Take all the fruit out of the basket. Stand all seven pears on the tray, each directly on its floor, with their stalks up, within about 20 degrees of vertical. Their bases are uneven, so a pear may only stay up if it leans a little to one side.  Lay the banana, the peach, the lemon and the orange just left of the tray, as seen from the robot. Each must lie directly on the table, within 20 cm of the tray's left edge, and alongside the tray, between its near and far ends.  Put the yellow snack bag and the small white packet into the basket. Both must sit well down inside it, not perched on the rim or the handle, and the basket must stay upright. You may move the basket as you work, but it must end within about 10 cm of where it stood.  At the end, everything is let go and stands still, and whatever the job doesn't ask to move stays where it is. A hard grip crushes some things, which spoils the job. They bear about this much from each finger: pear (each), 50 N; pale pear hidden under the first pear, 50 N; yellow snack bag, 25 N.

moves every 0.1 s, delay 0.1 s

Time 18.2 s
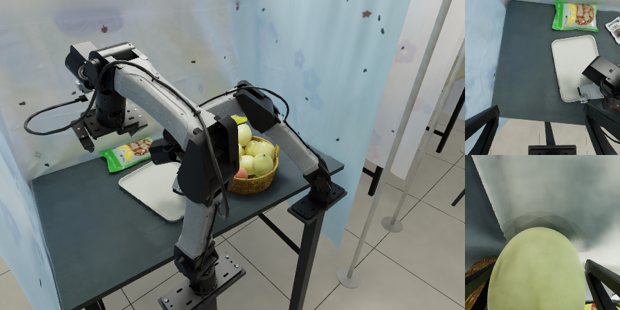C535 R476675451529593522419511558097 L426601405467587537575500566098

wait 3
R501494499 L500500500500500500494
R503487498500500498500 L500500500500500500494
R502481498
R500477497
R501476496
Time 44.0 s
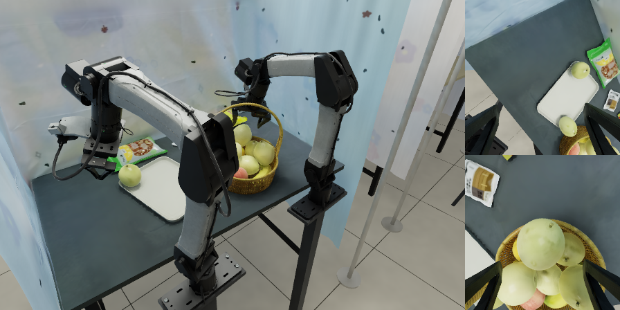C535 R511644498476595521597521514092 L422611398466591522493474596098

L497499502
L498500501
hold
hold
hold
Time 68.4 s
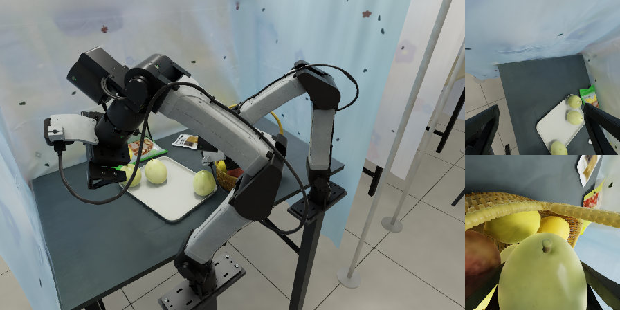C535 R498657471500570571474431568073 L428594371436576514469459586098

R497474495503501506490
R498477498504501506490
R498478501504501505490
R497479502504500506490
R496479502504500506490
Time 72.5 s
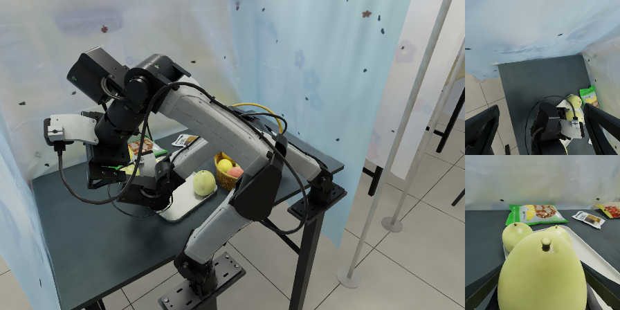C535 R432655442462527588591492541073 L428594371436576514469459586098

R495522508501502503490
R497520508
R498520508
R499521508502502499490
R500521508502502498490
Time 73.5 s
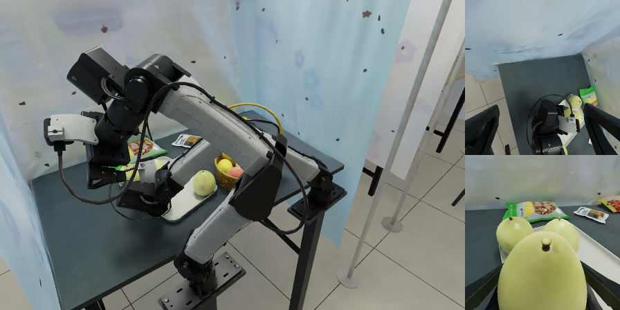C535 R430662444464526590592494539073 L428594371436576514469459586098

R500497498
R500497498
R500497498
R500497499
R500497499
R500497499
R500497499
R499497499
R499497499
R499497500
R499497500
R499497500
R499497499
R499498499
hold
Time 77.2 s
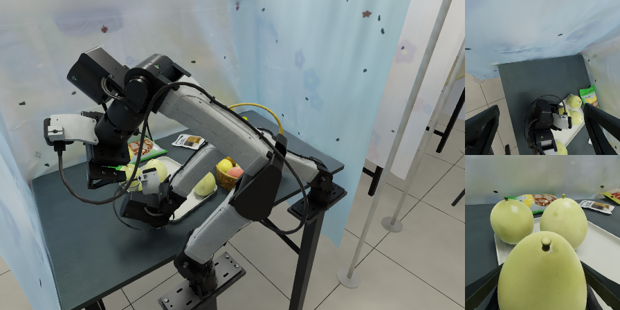C535 R430672445463522590592496538073 L428594371436576514469459586098

R500502501
R500502501
R500502501
R500502501
R500502501
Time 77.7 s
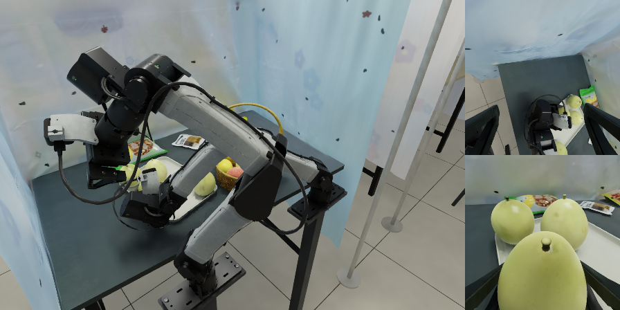C535 R430672445463522590592496539073 L428594371436576514469459586098

R500502501
R500502500
R500502500
R500502500
R500502500
R500502500
hold
R500502500
R500502500
hold
R500498500499500500525
R500494500499500500525
R500493500500500500517
R501491498
R501489497
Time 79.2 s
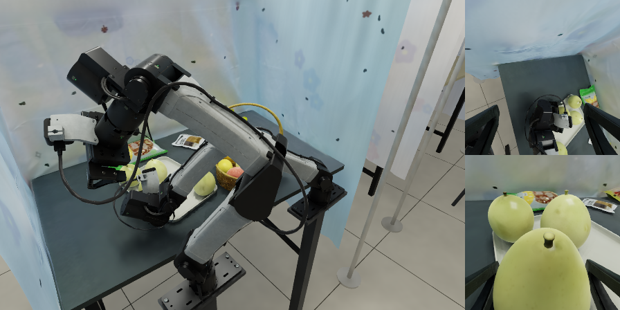C535 R430673446463525589592495540097 L428594371436576514469459586098

R501489497
R500488497
R500487497502501503500
R500487497502501503500
R500487497502501502500
R500488498502501502500
R499488499
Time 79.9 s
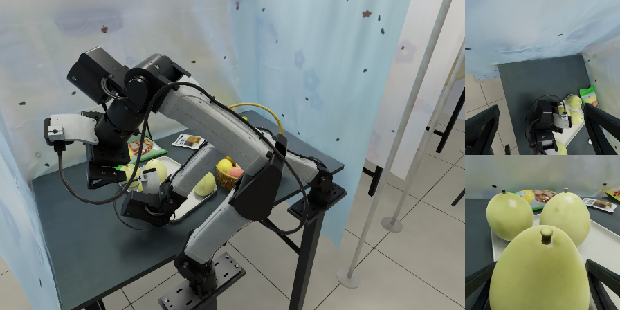C535 R430673446463525590592494539097 L428594371436576514469459586098

R499489499
R498490499
R498493499
R498496498
R498498498
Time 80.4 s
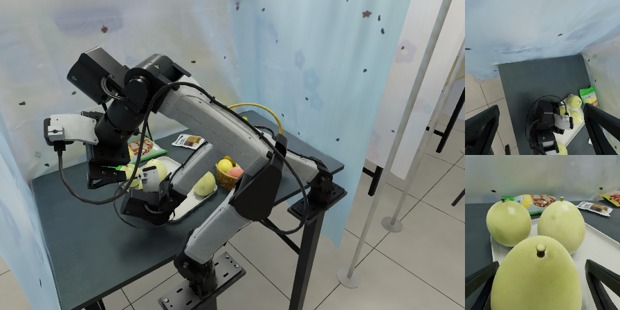C535 R430671446464523590592494538097 L428594371436576514469459586098

R498499498
R498500499
hold
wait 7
R504498496500500498500
R508495493500500497500
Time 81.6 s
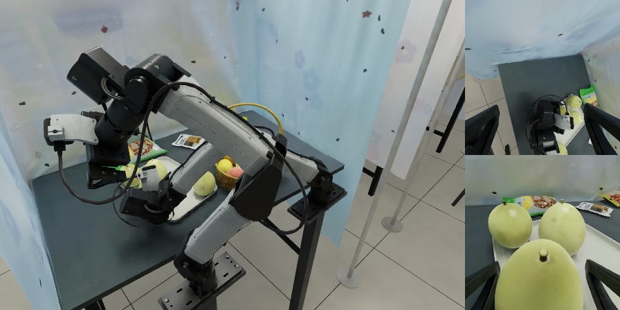C535 R430670446464523590592495538097 L428594371436576514469459586098

R510490489501501497500
R511486487501501497500
R512480487501501497500
R516479488502502496500
R515477488500501494500
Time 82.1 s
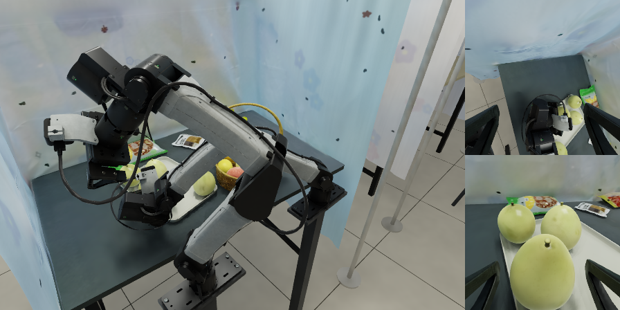C535 R431667440464524590592493539097 L428594371436576514469459586098

R513475487499500492500
R508468502493499487500
R504463518488499483500
R508461541483500479500
R514463561481500475500
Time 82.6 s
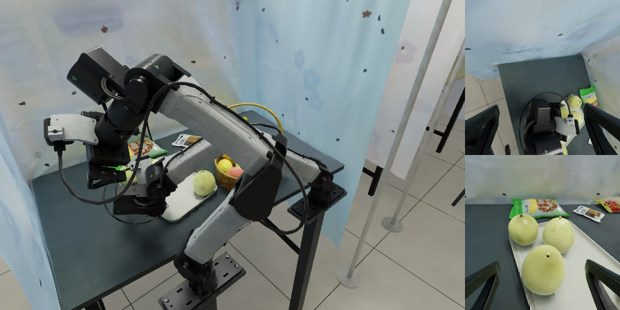C535 R431654437464533587591490541097 L428594371436576514469459586098

R525475574481499471500
R531485574480497469500
R536494565480494470500
R539498559479492471500
R543500555478490473500
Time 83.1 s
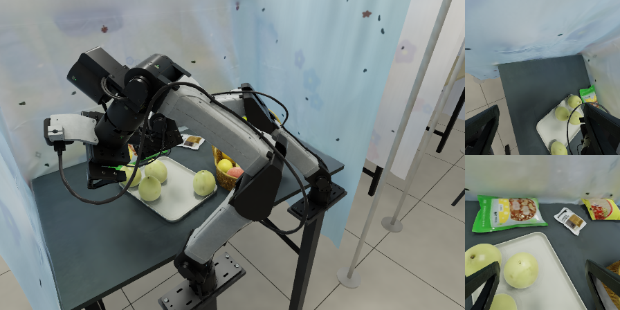C535 R439640467479559578588478541097 L428594371436576514469459586098

R546501555478490475500
R551504553478489477500
R554507550478488479500
R558511545478487481500
R561516541477486481500
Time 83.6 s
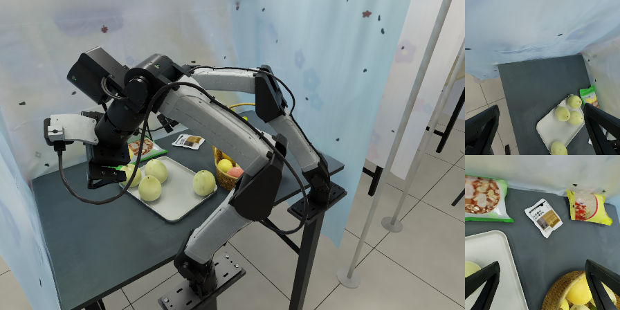C535 R457635493491578562580469551097 L428594371436576514469459586098

R565521533475484481500
R567523528474483482500
R573525509472482482500
R576524494470481483500
R573523469468479483500
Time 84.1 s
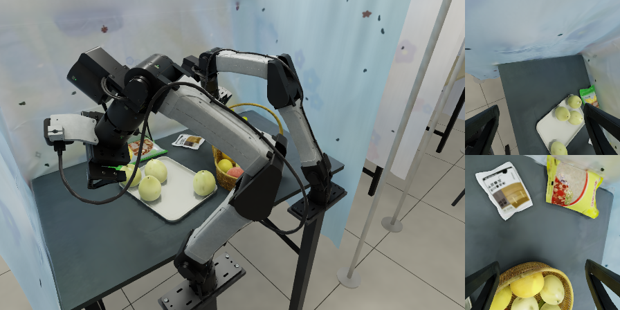C535 R484639510503592540567469567097 L428594371436576514469459586098

R567522452467478485500
R562523442467479486500
R559524440466480487500
R552522447469483488500
R546521453472486490500
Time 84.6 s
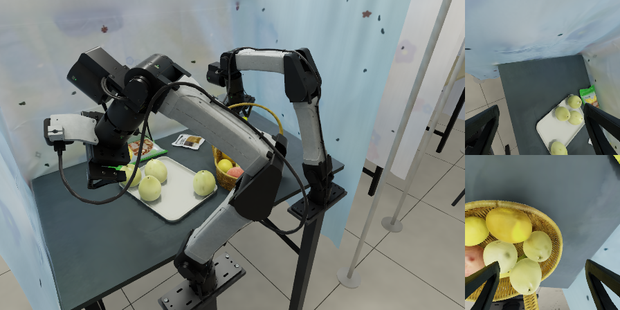C535 R508644497515598512545483587097 L428594371436576514469459586098

R536517460476488492500
R530514464478491494500
R524511470481493495500
R522510473483495495500
R519509475485497496500
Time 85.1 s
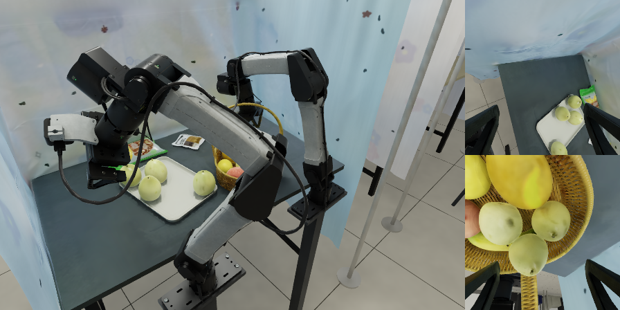C535 R518648488523597497532495595097 L428594371436576514469459586098

R518507477486498496500
R515506479487499497500
R514505481488500497500
R512505482489501497500
R512504483489501497500
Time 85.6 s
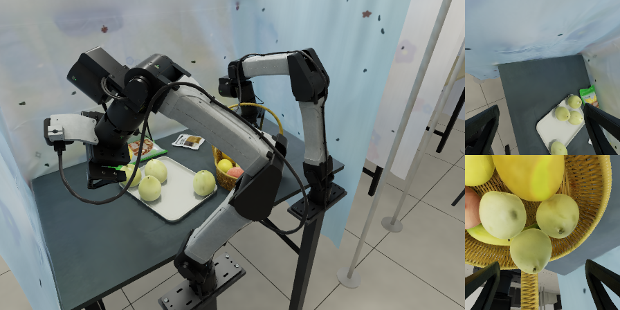C535 R520649486525597494529499596097 L428594371436576514469459586098

R512504483490501497500
R512504483490501497500
R510504485491501498500
R506501490494501499500
R503500495497501500500
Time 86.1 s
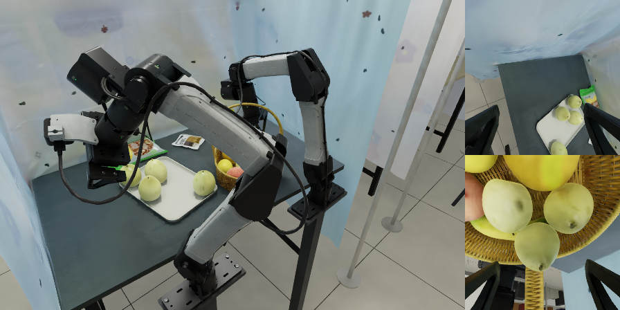C535 R523650483527595487529505595097 L428594371436576514469459586098

R501500498
hold
hold
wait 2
R499507502501500501493
R499513502503499502493
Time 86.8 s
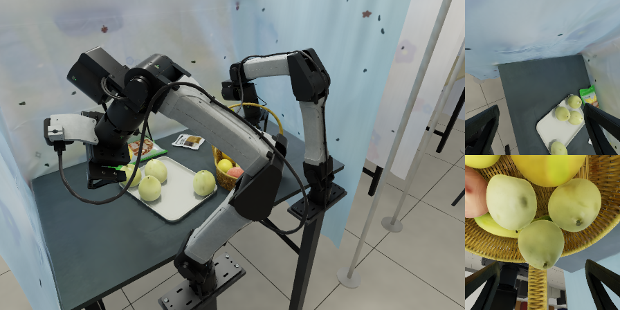C535 R523650482527595484530507595096 L428594371436576514469459586098

R500521502503499503492
R498527505505499505500
R497529506505499505500
R497529507505500505500
R495525508505500504500
